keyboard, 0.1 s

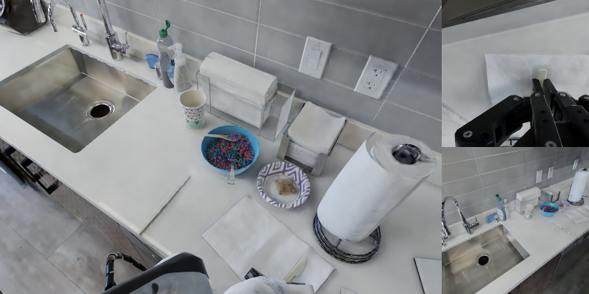R 124 703 141, 31 91 28, -68 0 73, 8. Camera 724, 0 78 62, 100 0 0

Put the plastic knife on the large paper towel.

> z25
